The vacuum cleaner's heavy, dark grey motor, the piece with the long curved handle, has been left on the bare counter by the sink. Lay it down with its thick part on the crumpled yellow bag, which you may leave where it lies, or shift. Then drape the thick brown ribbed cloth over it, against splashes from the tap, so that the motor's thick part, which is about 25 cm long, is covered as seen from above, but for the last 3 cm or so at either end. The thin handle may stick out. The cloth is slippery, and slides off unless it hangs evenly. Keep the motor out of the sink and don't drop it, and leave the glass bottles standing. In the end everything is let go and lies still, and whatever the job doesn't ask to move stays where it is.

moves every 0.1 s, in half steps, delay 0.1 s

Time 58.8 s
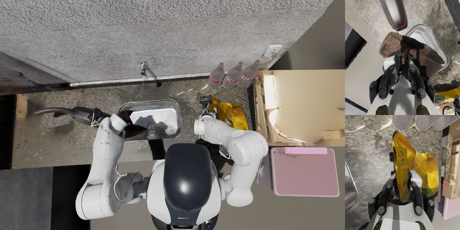C578 R539813317525581553596475493028e554693257 L400777291466592518560507580009e429673215

R480506497 L491502488500492500492e526498504
R476506497498498502490e476502499 L489504485500488500492e530498504
R470510496e474504502 L483504483500486502492
R472506498 L485504483498486502492
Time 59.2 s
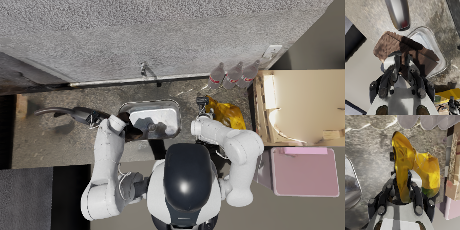C578 R535814316524582553597475495028e551694257 L398777289464592516554506584009e433673215

R470508498 L485504483498486502492
R468508496500498502490 L485504483500486502492
R480506497 L489504489500490500492e526500506
R480506497 L489504487500492500492e531500508
